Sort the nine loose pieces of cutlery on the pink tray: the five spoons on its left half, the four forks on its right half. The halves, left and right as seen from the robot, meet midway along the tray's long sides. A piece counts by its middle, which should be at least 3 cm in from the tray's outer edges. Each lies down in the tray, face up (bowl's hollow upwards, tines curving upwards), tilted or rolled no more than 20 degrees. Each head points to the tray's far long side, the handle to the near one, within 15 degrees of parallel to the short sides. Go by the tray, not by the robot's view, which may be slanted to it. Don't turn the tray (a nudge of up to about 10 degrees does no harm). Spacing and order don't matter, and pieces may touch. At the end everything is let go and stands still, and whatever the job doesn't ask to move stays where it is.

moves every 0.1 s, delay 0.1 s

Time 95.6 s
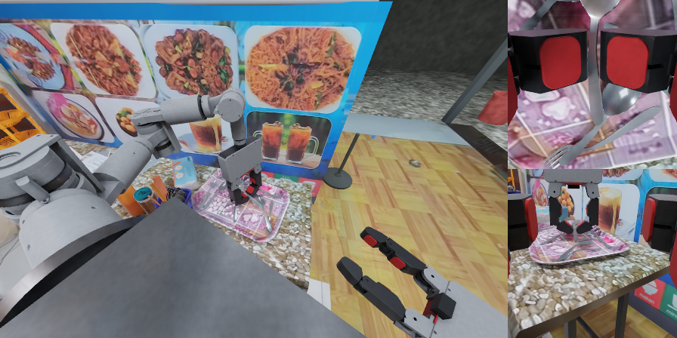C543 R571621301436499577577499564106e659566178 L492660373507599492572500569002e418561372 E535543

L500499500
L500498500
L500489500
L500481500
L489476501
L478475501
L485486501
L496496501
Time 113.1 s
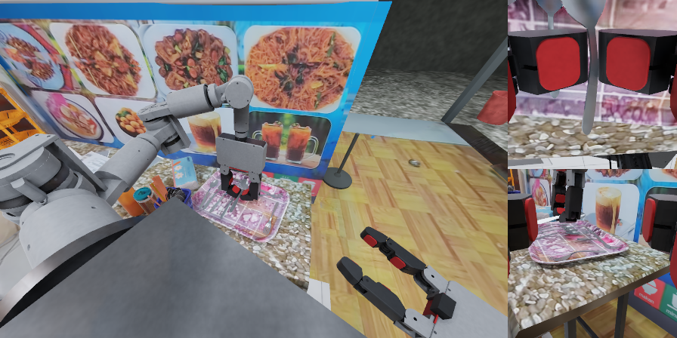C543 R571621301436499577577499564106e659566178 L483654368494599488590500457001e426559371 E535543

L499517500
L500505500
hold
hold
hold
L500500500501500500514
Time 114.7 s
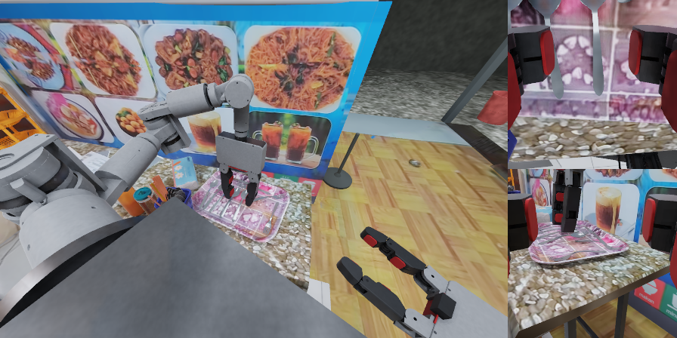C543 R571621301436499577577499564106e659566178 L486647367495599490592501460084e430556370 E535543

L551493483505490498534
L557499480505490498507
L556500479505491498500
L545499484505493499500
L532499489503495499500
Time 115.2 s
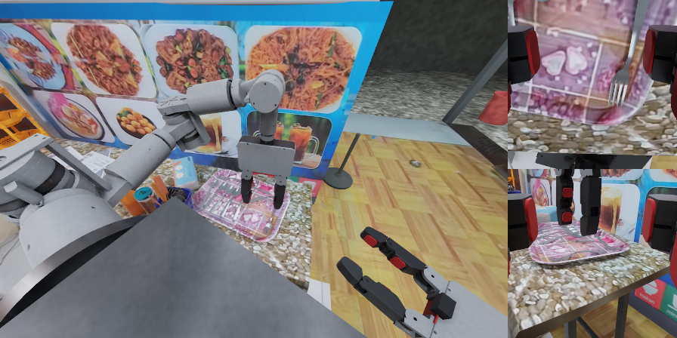C543 R571621300437499577577499563106e659566177 L513645357499600498597500475106e447551366 E535543

L516500495502497500500
L504500498
hold
hold
hold
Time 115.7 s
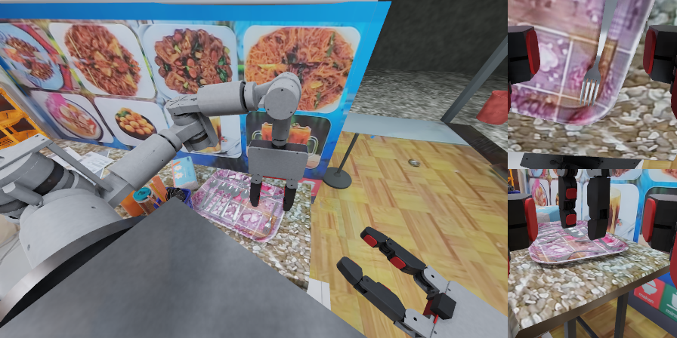C543 R571621301437499577577499563106e659566178 L517645356500600500597500477090e451551364 E535543

L499505496499506498471
L499511491499511496471
L500512490499512496478
L499512490498512496486
L499513493498509497509
L500514495499506498486
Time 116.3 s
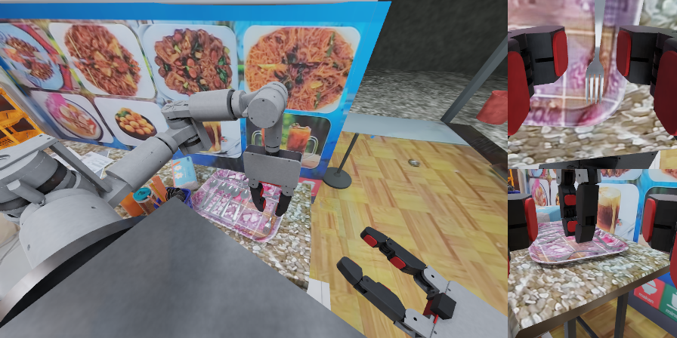C543 R571621301436499577577499564106e659566178 L516650352506600497591494460036e446555366 E535543

L500515497500503499500
L500516499500501500511
L500514500500500500494
L500513500
L500511500500500500516
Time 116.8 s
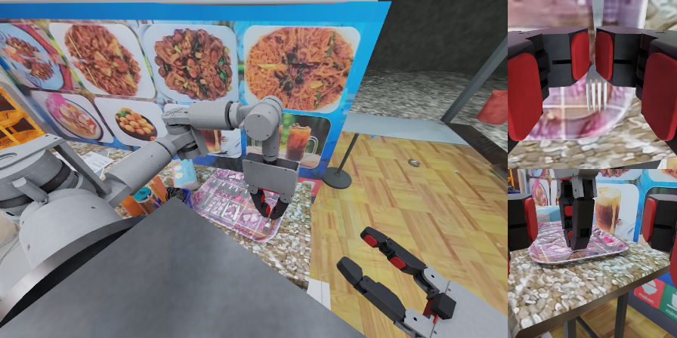C543 R571621301436499577577499564106e659566178 L517658350507600497590493457042e444560367 E535543

L500510500
L500508500
L500506500500500500508
L500503500500500500470
L500500500500500499466
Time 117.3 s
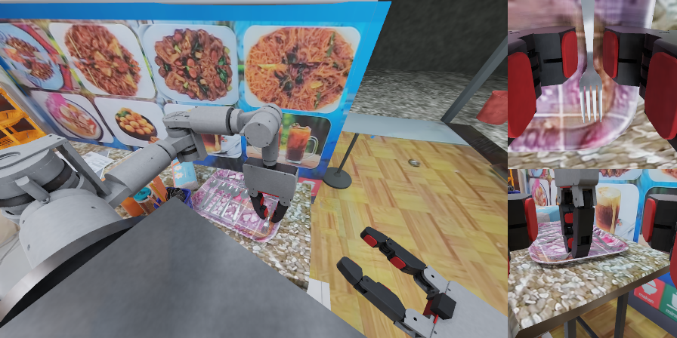C543 R571621301436499577577499564106e659566178 L517662350507600497590493457009e444562367 E535543

hold
hold
hold
hold
L500499500
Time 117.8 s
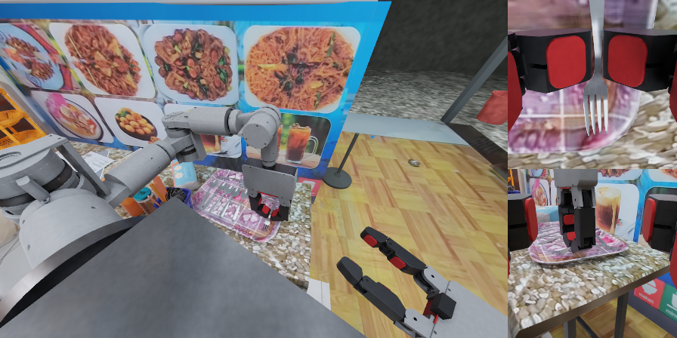C543 R571621301436499577577499564106e659566178 L517662350507600497590492457002e443561367 E535543

L500497500
L500489500
L500481500
L499477501
L499476501
L499486501
L500496500
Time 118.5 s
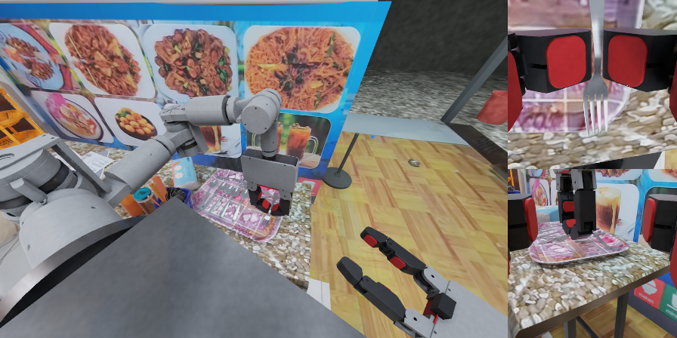C543 R571621301436499577577499564106e659566178 L517651351508600497590492457002e444557367 E535543

hold
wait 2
L500500500500513501506
L500499501500525501500
L500499501500536500500
L500499501500545500500
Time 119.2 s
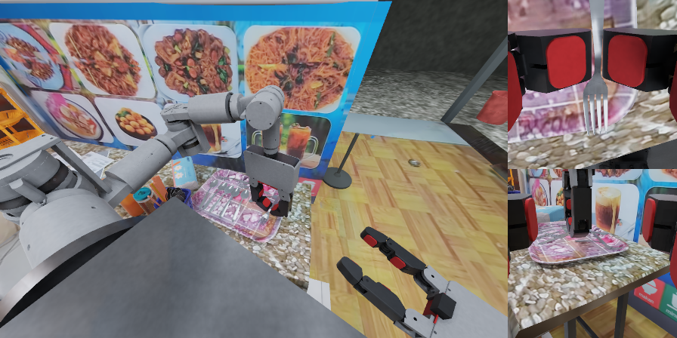C543 R571621301436499577577499564106e659566178 L516651351505600495570493429002e446556366 E535543

L500498501500548500500
L500498501501548500500
L500499501501549500500
L501500501500549500500
L500501501500548500500
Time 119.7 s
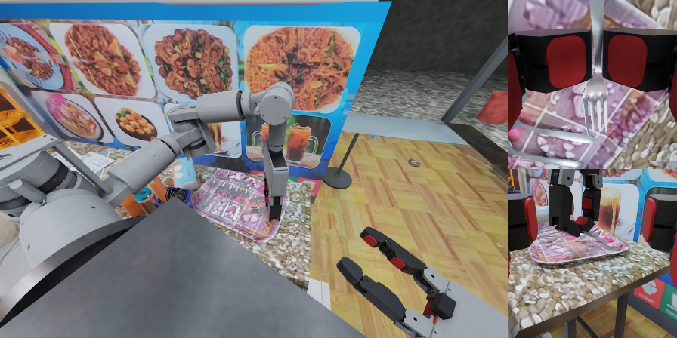C543 R571621301436499577577499564106e659566178 L517651352499600493485493401002e451556364 E535543

L500502501501548500500
L500502501501548500500
L500502500500548500500
L500502500500548500500
L501502501501548500500
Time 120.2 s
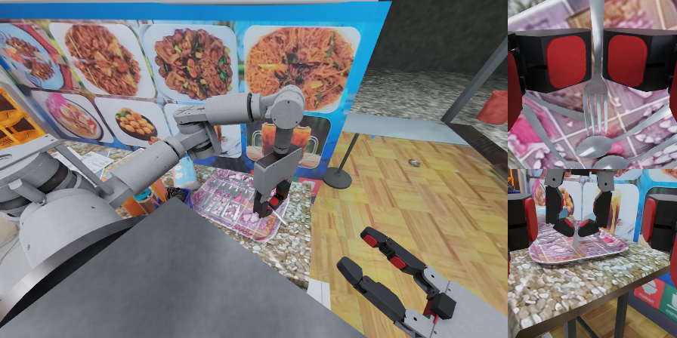C543 R571621301436499577577499564106e659566178 L517652352495600496413494452002e456556361 E535543

L500502501501548500500
L500502500500549500500
L500502500500548500500
L500503500500547500500
L500513500500528500500
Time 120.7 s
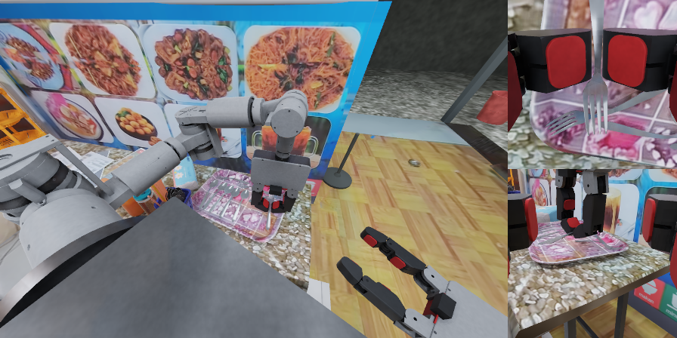C543 R571621301436499577577499564106e659566178 L517653352494600503409494540002e457557361 E535543

L500522500500510500500
L500515500499503500500
L500504500
hold
hold
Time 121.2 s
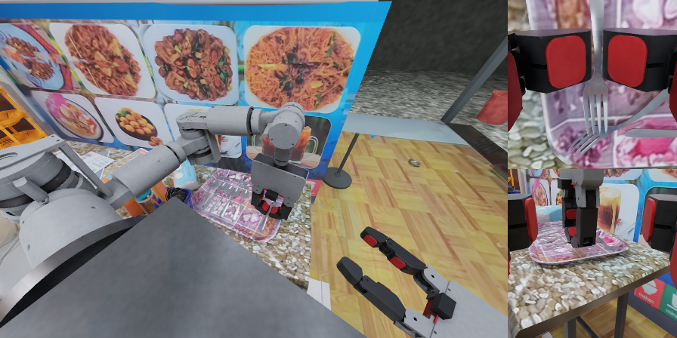C543 R571621301436499577577499564106e659566178 L516659352494600502413494548002e456560361 E535543

hold
L500500500500500500514
L500501500501500500505
L500500500501500500510
L501499500500500500510
L500498500500500500526
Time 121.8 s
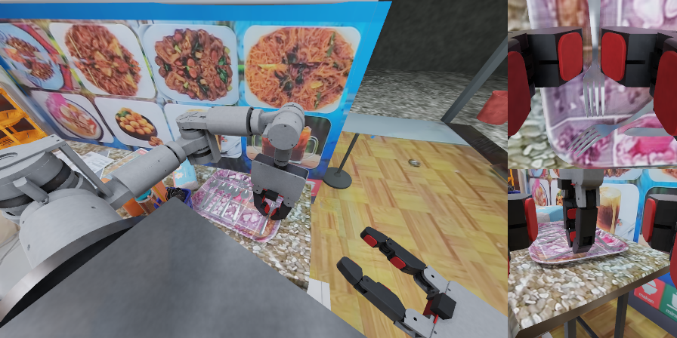C543 R571621301436499577577499564106e659566178 L517659352495600503413494548006e456559361 E535543

L500496500500500500528
L500488500500500500522
L500479500500500500533
L500477500500488499540
L500478500500477499540
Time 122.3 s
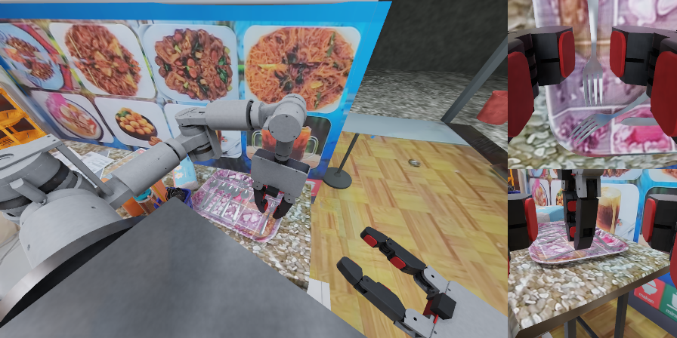C543 R571621301436499577577499564106e659566178 L517651352495600503409494542081e457556361 E535543

L501481508499466499527
L502484516499457499535
L503491520500455499508
L503496524501456499500
L503499525501455499500
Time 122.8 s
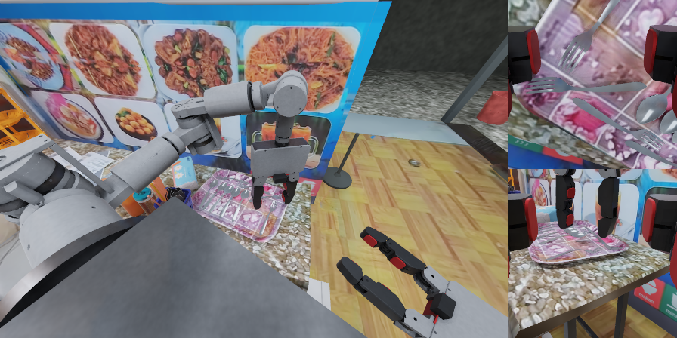C543 R571621301436499577577499564106e659566178 L518644360497600499405497468106e456551361 E535543

L503500525501455499500
L504500524501456499500
L504500524501455499500
L503500524501455499500
L503500524501456499500
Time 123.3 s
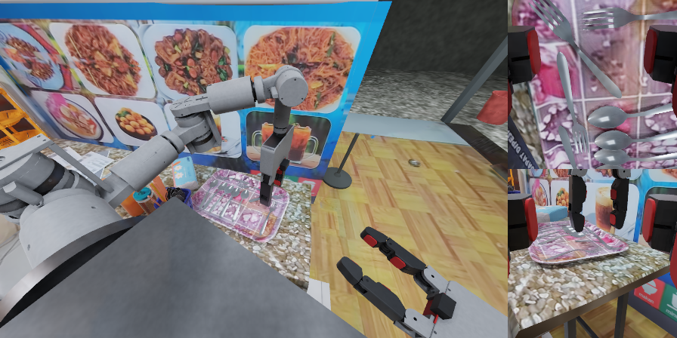C543 R571621301436499577577499564106e659566178 L520645373499600499462499407106e456550361 E535543

L503500519501467500500
L502500513501477500500
L501500506500488500500
L500500502500497500500
L500500500
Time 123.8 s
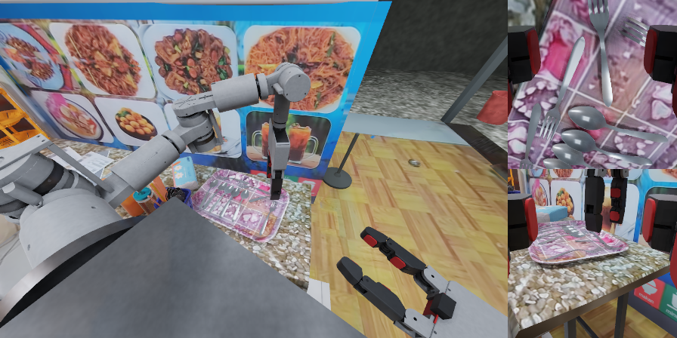C543 R571621301436499577577499563106e659566178 L521645380500600500499500400106e457549360 E535543

hold
hold
hold
L494505496500497499471
L488510492500494498471
L486512492500494498480
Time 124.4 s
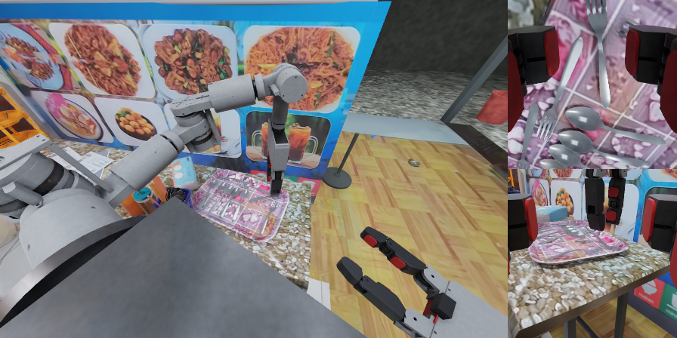C543 R571621301436499577577499564106e659566178 L519646378501600500503500400073e453551362 E535543

L486513493500494498483
L489513495500495499507
L492514496500497500487
L496515498
L498516499500499499506
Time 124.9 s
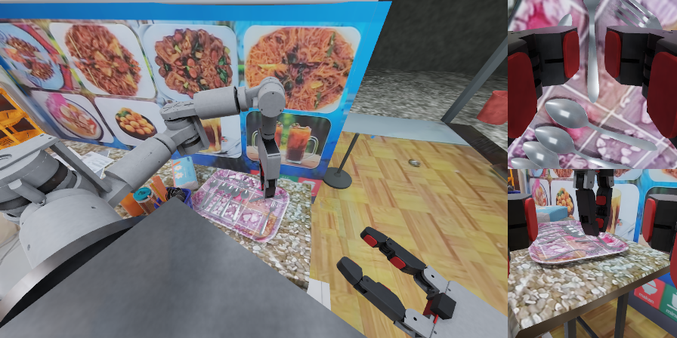C543 R571621301436499577577499564106e659566178 L514654375503600501510500401047e444556367 E535543

L499515500500499499493
L499513500
L500511500500500500514
L500510500
L500508500
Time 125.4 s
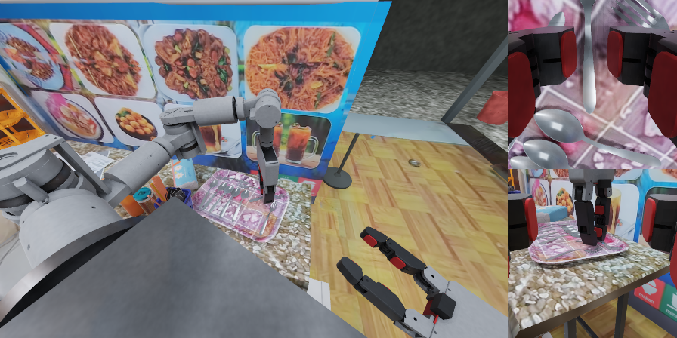C543 R571621301436499577577499564106e659566178 L514660375504600501511500401025e443560367 E535543

L500506500500500500510
L500502500500500500479
L500500500500500500463
hold
hold
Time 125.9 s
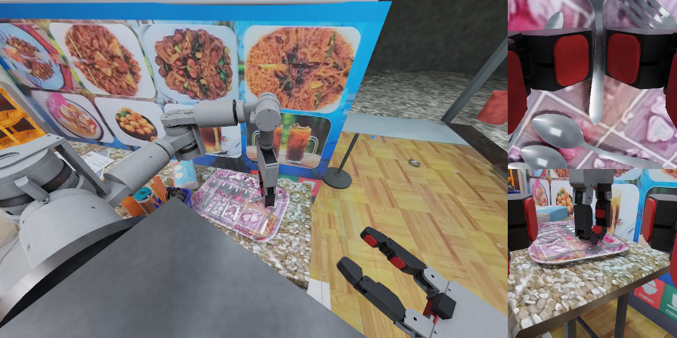C543 R571621301436499577577499564106e659566178 L514662375504600501511500401002e443561367 E535543

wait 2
L500499500
L500497500
L500489500
L500481500
L497477490
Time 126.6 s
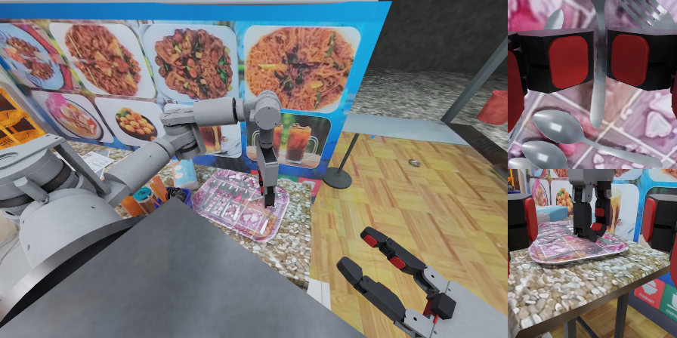C543 R571621301436499577577499564106e659566178 L513658375504600501511500401002e442560367 E535543

L494475479
L496486486
L499496497
hold
hold
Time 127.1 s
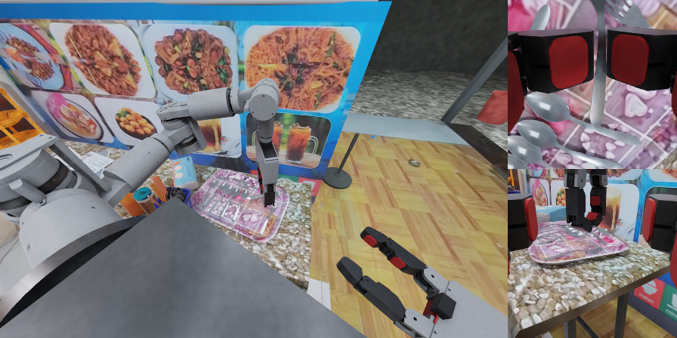C543 R571621301436499577577499564106e659566178 L512651369504600501511500401002e442556368 E535543

hold
L498499491500488501506
L496498483500477501500
L493497473500465500500
L491497467499455500500
L491501466499453500500
L492506468500454501500
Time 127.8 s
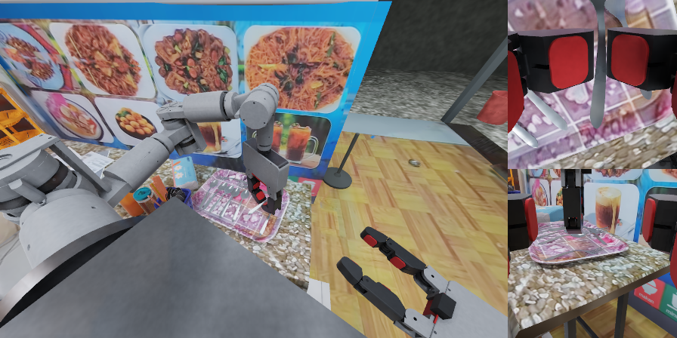C543 R571621301436499577577499564106e659566178 L508651354502600502578500438002e442557367 E535543

L495517482500472501500
L498526494500491500500
L500517499
L501504500
hold
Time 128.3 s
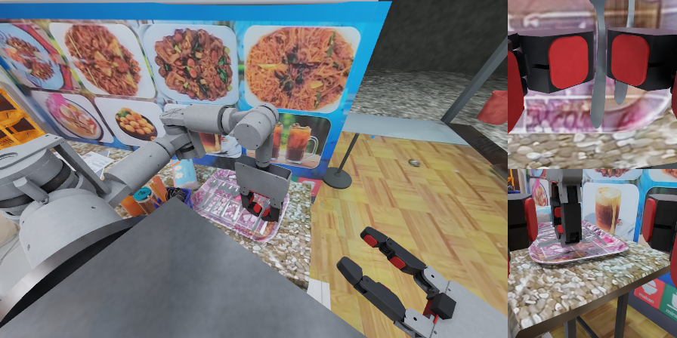C543 R571621301436499577577499564106e659566178 L506658350500600502587501451002e443560367 E535543

hold
hold
L500500500500500500514
L500501500500499500505
L500500500500500500510
L500500500500500500510
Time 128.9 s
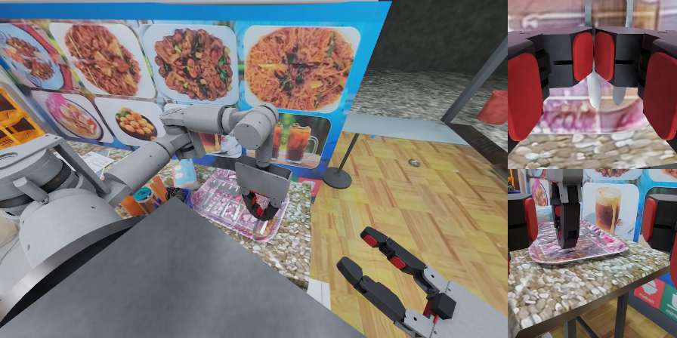C543 R571621301436499577577499564106e659566178 L507658350501600502588500452004e443560367 E535543

L500498500500500500530
L499496500500500500530
L500488500500500500522
L500479499500500500532
L496472506500510500540
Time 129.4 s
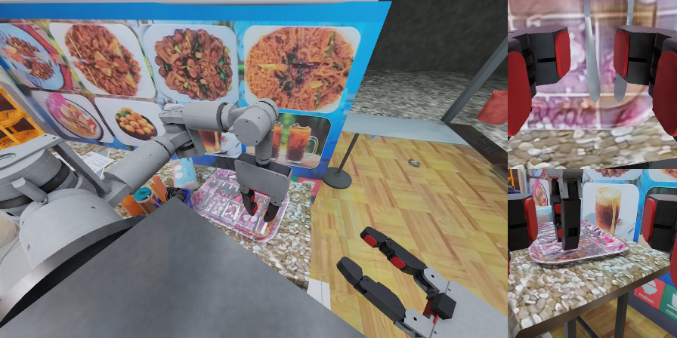C543 R571621301436499577577499564106e659566178 L507653351501600502588500452046e441558368 E535543

L492467513499520500540
L481479531499528501527
L473494546500533501528
L469500552500534501507
L469500552499534500500
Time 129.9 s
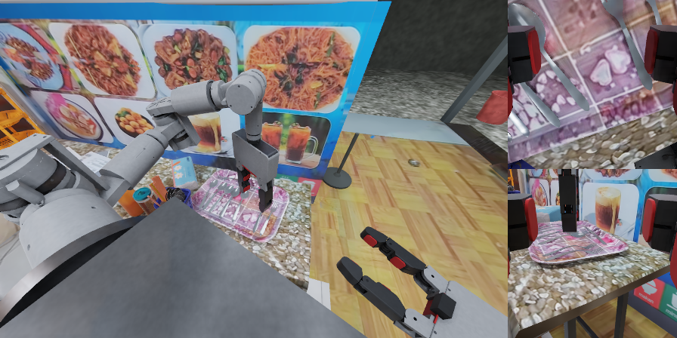C543 R571621301436499577577499564106e659566178 L497644368501600501550500413106e433554370 E535543

L469500552499534500500
L469500552500534501500
L469500552500534501500
L470500551500534501500
L476500540500526500500
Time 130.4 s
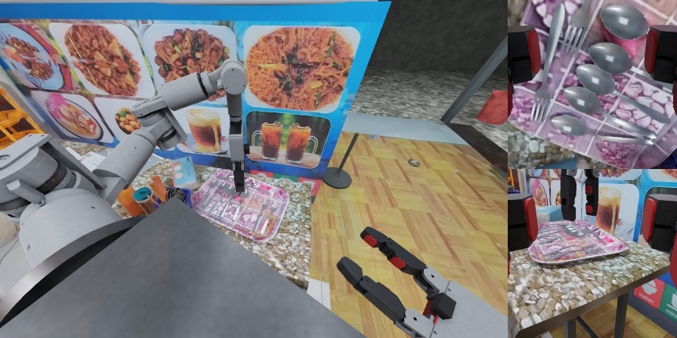C543 R571621301436499577577499564106e659566178 L481645396500600499487499401106e422555371 E535543

L482500529500519500500
L492500514500510500500
L498500503
hold
hold
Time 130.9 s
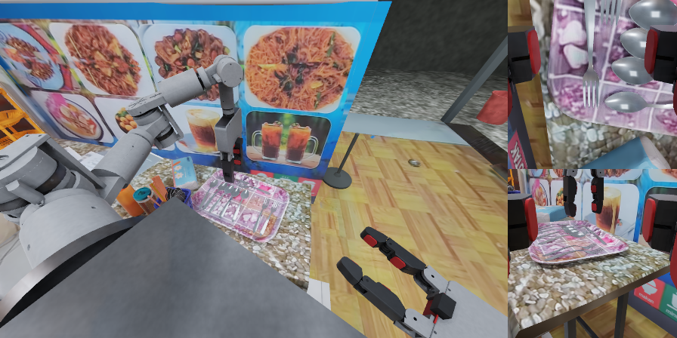C543 R571621301436499577577499564106e659566178 L476645404500600500470500404106e418555372 E535543

hold
L495505502502499500471
L490510505504499499471
L489512506504500499478
L488512505503500499488
L491513504502500499507
L494514502502500500487
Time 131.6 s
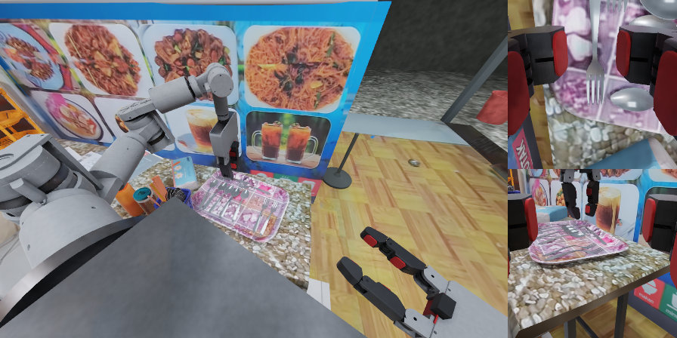C543 R571621301436499577577499564106e659566178 L471650406502600506471506405036e411559371 E535543

L496515501
L498516501500499500507
L499515501
L499513500
L499511500500500500511
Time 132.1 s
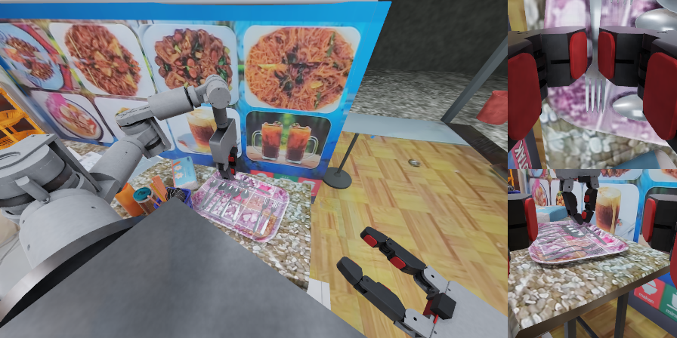C543 R571621301436499577577499564106e659566178 L470658406502600506471507404044e408562371 E535543

L500510500
L500508500
L500506500500500500511
L500504500500500500467
L500500500500500500465
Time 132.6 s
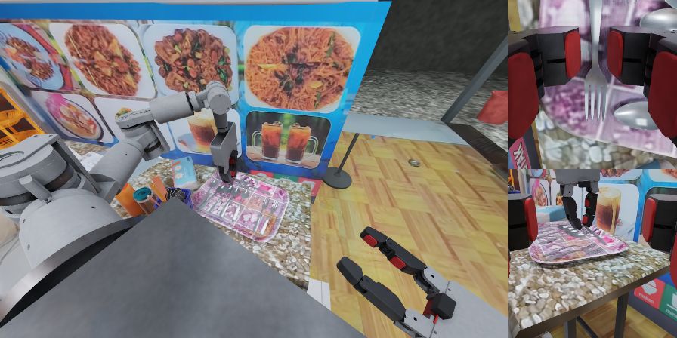C543 R571621301436499577577499564106e659566178 L470661407502600507472507404010e408564371 E535543

hold
hold
hold
hold
L500499500
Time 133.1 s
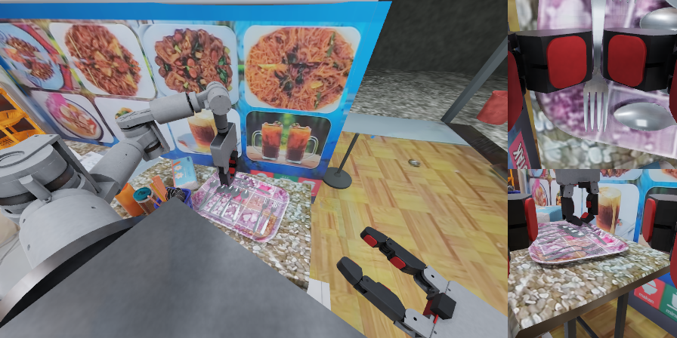C543 R571621301436499577577499564106e659566178 L470661406502600507471507404002e408564371 E535543

L500498500
L500489500
L500481500
L506477491
L512476481
L508486487
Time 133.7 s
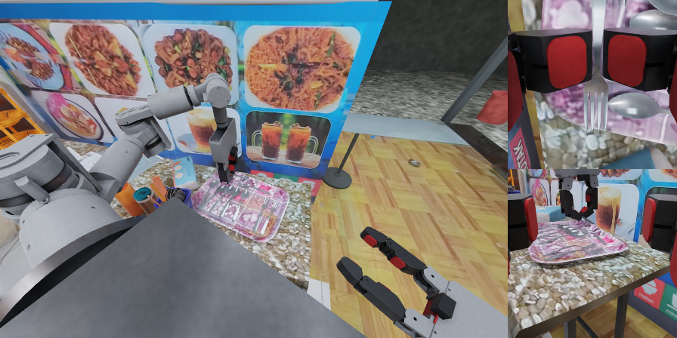C543 R571621301436499577577499564106e659566178 L472653402501600506472507404002e409561371 E535543

L502496497
hold
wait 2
L505500492500510500506
L510499483500520500500
L516499473500531500500
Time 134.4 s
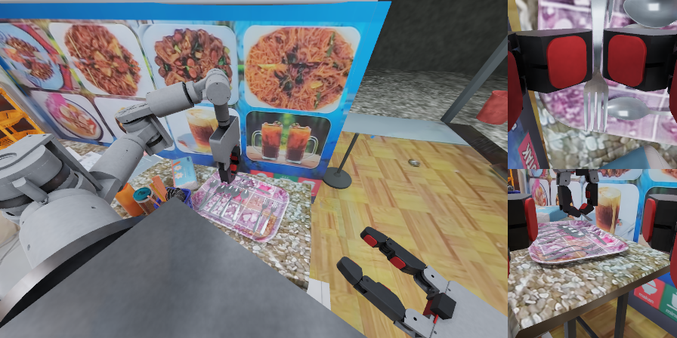C543 R571621301436499577577499564106e659566178 L475651399503600507458507409002e411560371 E535543

L521499466499539500500
L523499463499542500500
L523498463500542500500
L523498463500541501500
L523499463500541501500
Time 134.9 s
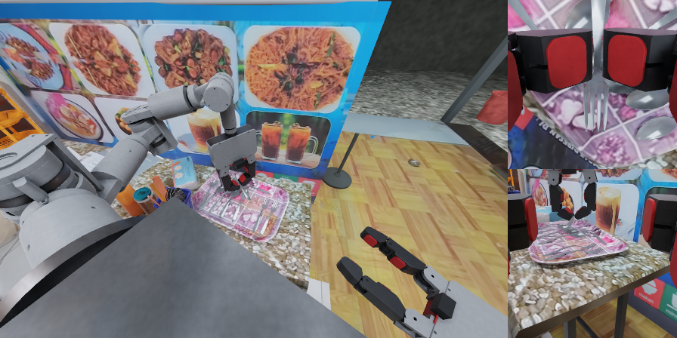C543 R571621301436499577577499564106e659566178 L487650379505600502407506464002e416560371 E535543

L522498463500542500500
L522498463500542500500
L522504466500541501500
L521510467500541501500
L511519481500524500500
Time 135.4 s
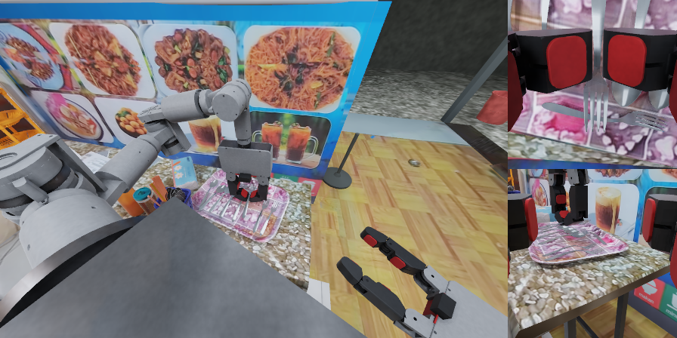C543 R571621301436499577577499564106e659566178 L498651361504600498409505541002e426561371 E535543

L504526494500507500500
L500516499
L500504499
hold
hold
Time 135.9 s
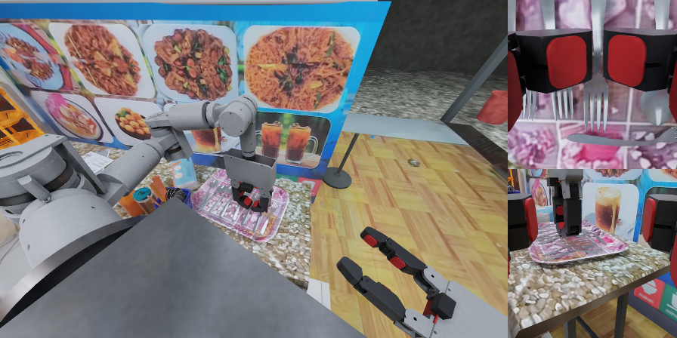C543 R571621301436499577577499564106e659566178 L499659358504600498412504547002e429564370 E535543

hold
L500500500500500500514
L500501501500500500505
L500500501500500500510
L500499500500500500510
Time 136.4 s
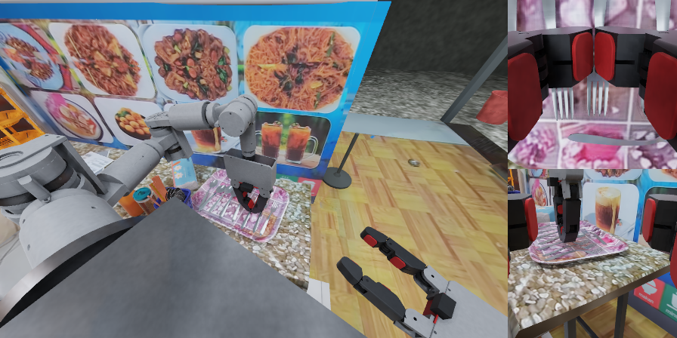C543 R571621301436499577577499564106e659566178 L499659358504600498412504547014e429564370 E535543

L500498500500500500524
L500497500500500500525
L500487500500500500522
L500479500500500500532
L498473501500499501540
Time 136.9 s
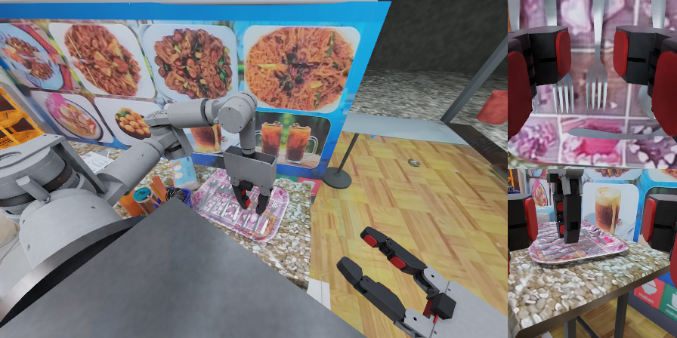C543 R571621301436499577577499564106e659566178 L499654359504600498412505547044e428562371 E535543

L494470501500497502540
L477479504501495502527
L460490507502494502531
L464497506501495502507
L474499504500496502500
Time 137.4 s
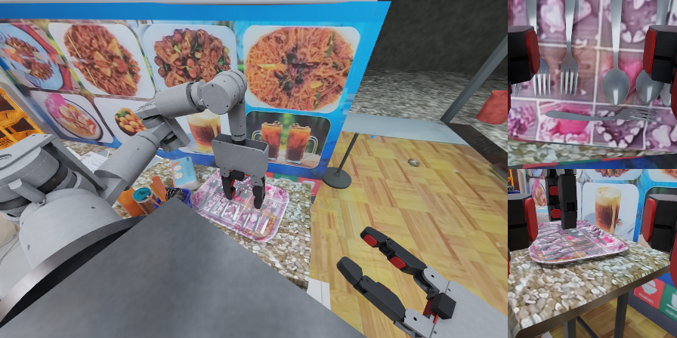C543 R571621301436499577577499564106e659566178 L486644361501600500408500539106e424557371 E535543

L488500502
L497500500
hold
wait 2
L488504513502499505500
L476508526505497511500
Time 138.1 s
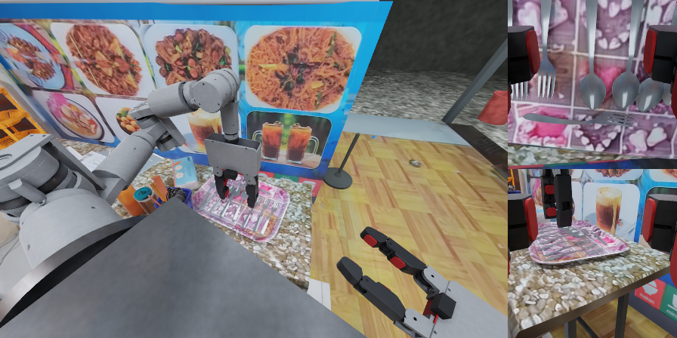C543 R571621301436499577577499564106e659566178 L481645363497600501407497537106e422557372 E535543

L479521522505497511500
L487533513503498509500
L494524507502499505500
L499513502
L501506500
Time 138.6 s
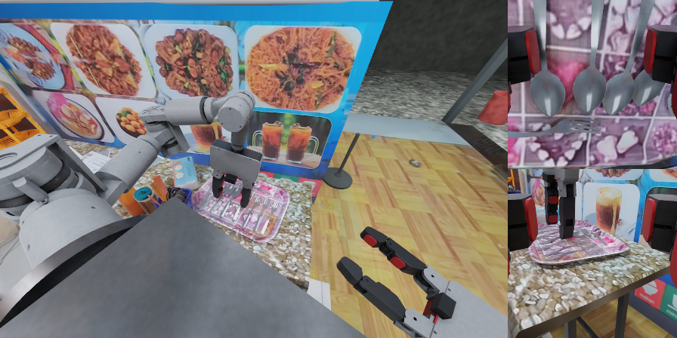C543 R571621301436499577577499564106e659566178 L475655371484598506407483533106e426560371 E535543

L500503500
L497501503500502500500
L494500505499504500500
L491500507500506500500
L489500508500508500500
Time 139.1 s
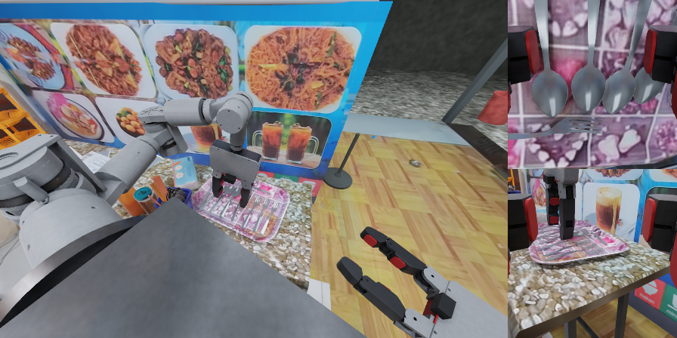C543 R571621301436499577577499564106e659566178 L473656372484598507409483538106e424561371 E535543

L488500509500508500500
L488500510500508500500
L492500507500506500500
L494500505500504500500
L499496502
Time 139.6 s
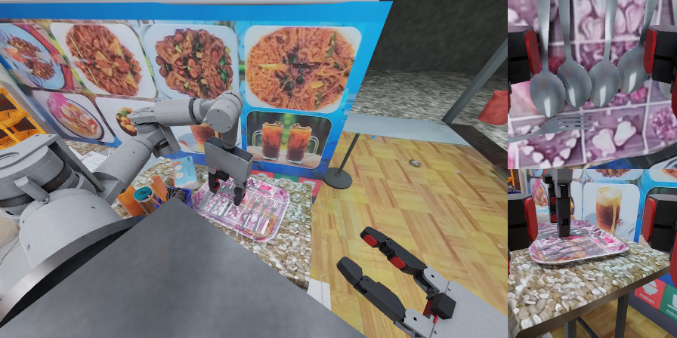C543 R571621301436499577577499564106e659566178 L468656376485598509415483550106e418560372 E535543

L504492499
L504480498499491499500
L503468500499481498500
L518474505499468497500
L532485510499458496500
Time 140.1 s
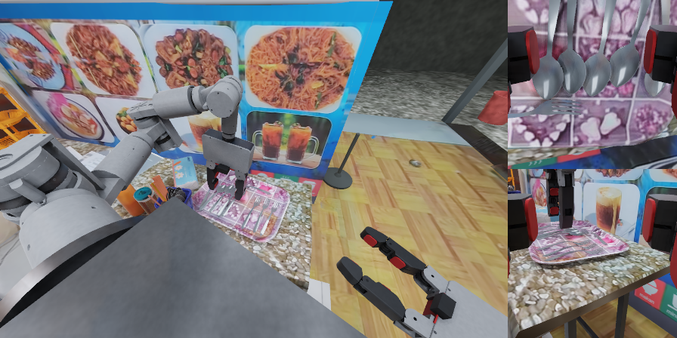C543 R571621301436499577577499564106e659566178 L471646377486599503404486524106e422556371 E535543

L539493511500455495500
L540498512501455495500
L540500512501456496500
L540500512502455496500
L540500511503455496500
